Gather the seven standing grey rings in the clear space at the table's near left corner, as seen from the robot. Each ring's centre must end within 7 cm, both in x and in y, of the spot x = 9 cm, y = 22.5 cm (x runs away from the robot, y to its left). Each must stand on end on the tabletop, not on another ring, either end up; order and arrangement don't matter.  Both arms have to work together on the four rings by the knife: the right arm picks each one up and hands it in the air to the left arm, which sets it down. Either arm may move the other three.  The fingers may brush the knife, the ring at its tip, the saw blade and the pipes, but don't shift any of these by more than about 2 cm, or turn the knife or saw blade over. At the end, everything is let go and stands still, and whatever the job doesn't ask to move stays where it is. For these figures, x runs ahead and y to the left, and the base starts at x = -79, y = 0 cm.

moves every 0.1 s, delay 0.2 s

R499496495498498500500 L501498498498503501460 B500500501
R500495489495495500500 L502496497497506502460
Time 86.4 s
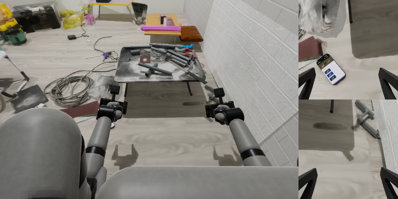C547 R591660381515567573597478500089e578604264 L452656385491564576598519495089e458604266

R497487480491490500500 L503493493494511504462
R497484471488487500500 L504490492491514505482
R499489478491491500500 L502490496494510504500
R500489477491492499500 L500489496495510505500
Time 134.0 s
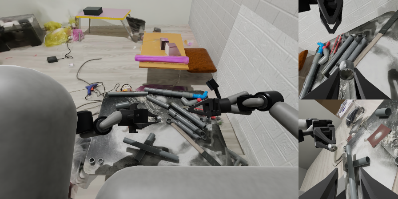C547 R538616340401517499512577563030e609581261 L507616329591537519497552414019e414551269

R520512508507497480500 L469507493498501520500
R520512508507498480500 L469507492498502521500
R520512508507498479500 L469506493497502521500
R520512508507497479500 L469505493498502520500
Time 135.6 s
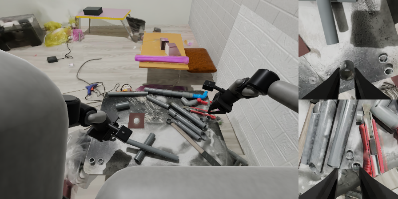C547 R566634352461591511550511586030e613564269 L463632319512599503452509413019e413528261

R505509505502500496500 L497523497500500503500
R503510503501500497500 L497523497
R504508502 L500515497499500501500
R502507502 L501512499
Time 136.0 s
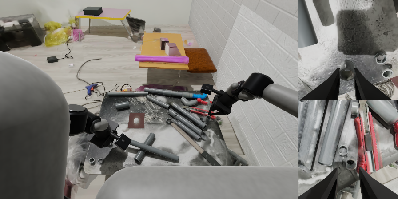C547 R569639353471595514549502587030e612565270 L458644318501600501452501413019e413535265

R502508502 L501511500
R502508501 L500512499
R501508500 L500510500
R501507500 L500508501
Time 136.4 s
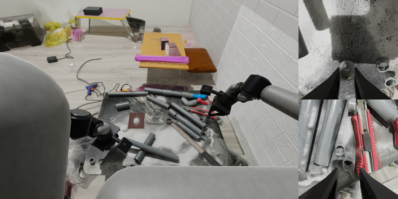C547 R569640354471595515549501587030e612566270 L458648317500600499452499413020e414538267

R501507500 L500508501
R501507500 L500508501
R502507500 L501506501
R501505500 L500503502
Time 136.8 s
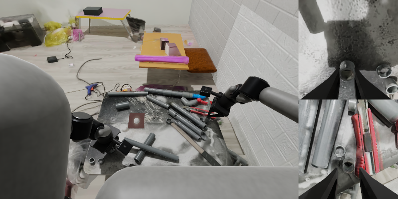C547 R569642354471595515549501587030e611567270 L458652316500600499452499413020e414540267

R501503501 L499502503
R501502501 L499501503
R502503500 L501501503
R502502500 L501500503
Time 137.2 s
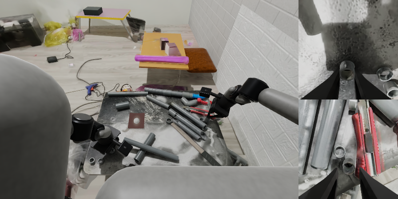C547 R569643354471595515549501587030e611567270 L458653316500600498452498413020e414541268

R502502500 L500500502
R502502500 L500500502
R503502500 L500500502
R502502500 L500500502
R502502500 L500500502
R502502500 L500500502
R502502501
R502502500
hold
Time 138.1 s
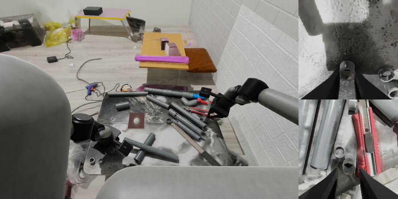C547 R569644354472595515549501587030e611567270 L458653317500600499451499413020e414541268

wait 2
R500503500 L500501500
R500504500 L500502500
R500509499 L500502500500500500514
R500513499 L499501500500500500512
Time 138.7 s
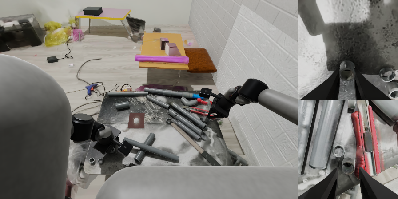C547 R569644354472595515549501587030e611568270 L458653317500600500451500413020e414542268

R500514498 L500491500500500500508
R499512499 L500480500
R500507501 L502468500
R500504501 L497462500499500500500
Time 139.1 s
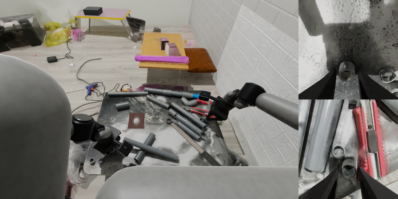C547 R570648353472595515550501587030e610569270 L458653317500600500451500413031e414542268

R500502501 L498466498499500499500
R500502500500500500495 L505467499500500493500
R500501500500500500495 L512466500500499487500
R500501500500500500490 L508477503501499491500
